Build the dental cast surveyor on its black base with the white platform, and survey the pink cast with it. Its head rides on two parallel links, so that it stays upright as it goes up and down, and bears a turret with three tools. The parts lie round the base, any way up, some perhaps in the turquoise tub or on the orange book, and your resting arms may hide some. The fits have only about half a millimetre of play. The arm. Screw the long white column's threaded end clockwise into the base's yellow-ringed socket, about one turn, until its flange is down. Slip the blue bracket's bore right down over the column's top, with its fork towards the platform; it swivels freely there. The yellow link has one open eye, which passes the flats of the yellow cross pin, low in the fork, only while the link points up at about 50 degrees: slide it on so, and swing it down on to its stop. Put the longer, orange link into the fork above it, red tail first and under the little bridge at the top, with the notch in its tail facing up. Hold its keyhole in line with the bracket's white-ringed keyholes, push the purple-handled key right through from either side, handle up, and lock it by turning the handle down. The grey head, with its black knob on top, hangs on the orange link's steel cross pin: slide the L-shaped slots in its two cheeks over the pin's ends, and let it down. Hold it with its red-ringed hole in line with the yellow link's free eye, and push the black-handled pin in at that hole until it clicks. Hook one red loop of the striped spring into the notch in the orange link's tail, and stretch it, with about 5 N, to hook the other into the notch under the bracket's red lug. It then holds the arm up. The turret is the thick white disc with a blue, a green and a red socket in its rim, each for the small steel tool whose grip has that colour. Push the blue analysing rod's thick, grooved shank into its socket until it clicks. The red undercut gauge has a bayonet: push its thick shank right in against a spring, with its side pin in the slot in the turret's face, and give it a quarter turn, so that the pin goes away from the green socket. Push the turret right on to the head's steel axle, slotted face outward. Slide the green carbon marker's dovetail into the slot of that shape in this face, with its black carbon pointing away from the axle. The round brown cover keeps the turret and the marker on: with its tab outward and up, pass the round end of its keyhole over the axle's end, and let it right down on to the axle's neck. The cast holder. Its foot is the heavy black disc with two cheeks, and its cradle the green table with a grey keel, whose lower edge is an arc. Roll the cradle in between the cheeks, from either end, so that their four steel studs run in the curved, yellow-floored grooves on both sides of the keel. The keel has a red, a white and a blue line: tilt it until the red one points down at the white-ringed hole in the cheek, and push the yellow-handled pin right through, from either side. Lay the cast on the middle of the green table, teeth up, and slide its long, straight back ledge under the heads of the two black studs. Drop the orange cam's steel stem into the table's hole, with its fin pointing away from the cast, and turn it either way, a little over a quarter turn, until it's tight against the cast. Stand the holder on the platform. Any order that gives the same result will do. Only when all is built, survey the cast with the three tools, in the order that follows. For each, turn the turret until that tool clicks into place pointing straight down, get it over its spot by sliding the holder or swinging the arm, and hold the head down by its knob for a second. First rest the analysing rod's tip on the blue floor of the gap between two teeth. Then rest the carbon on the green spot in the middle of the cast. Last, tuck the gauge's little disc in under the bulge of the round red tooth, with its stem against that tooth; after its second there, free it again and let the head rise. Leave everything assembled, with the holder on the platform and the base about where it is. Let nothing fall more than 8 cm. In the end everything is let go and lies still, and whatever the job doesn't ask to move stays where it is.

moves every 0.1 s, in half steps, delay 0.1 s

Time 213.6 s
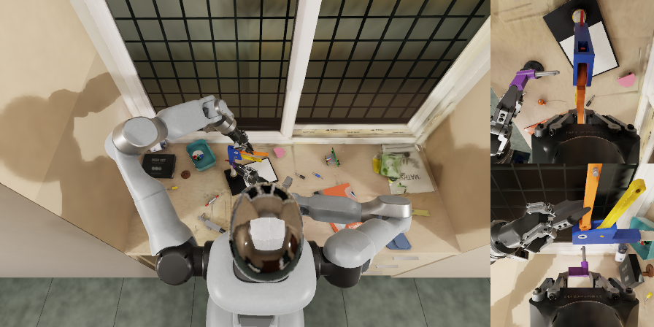C559 R488751400422501562500600498033e630730331 L507756413553585495514497599012e421648355

L489498502
L492498501
L489498502
L486498502
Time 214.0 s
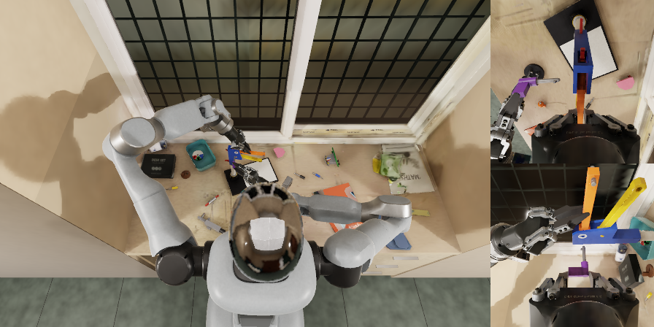C559 R488751400422501562500600498033e630730331 L505756413553585495514497599012e419648354

L486498502
L486498502
L492500501
hold
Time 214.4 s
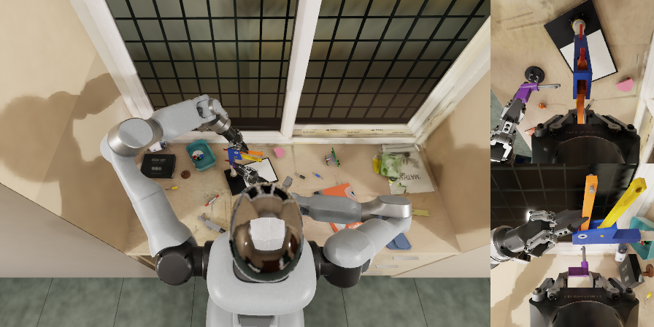C559 R488751400422501562500600498033e630730331 L502756413553585495514497599012e418648354

hold
hold
R501500506502506501490 L500498500
R502500511502510501490 L500498500503502500490
R496498509500508503490 L498498499
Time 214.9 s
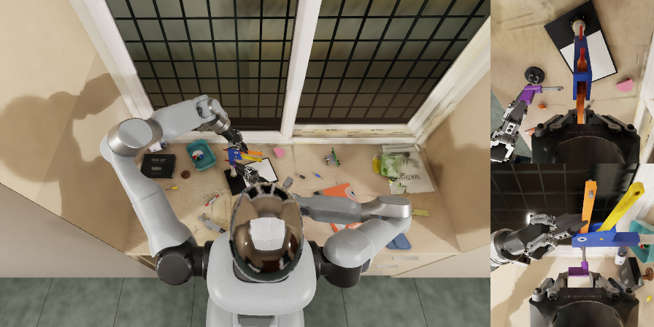C559 R489751401424501565500600499033e630730331 L502756413553585495514497599012e418648354

R494496508500506503490
R496498509499508502490
R498498510499508502490e489526492
R495496504e492522490
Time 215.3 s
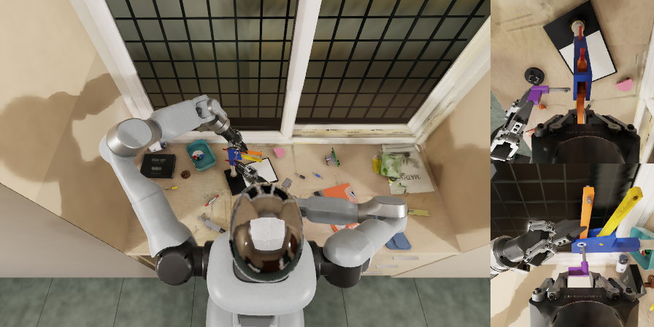C559 R489751403428501569500600499033e628733331 L502756413553585496514496599012e418648353

R496496499
R497496498
R497498498
R497498498
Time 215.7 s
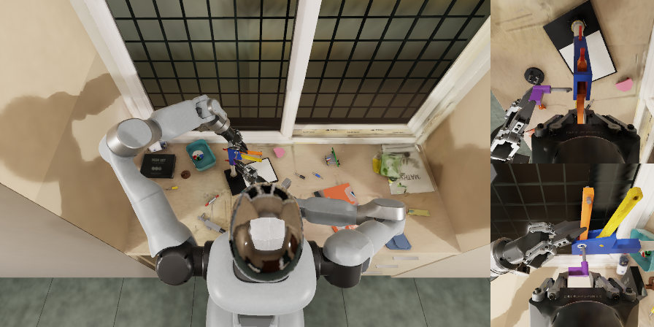C559 R489751403429501570499600499033e627735330 L502756413553585496514496599012e418648353

R497498498
R497496498
R497496498
R497498498
R497498498
R497498498
R496496499
R496496499
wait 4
R497498500503502500490 L501500498
hold
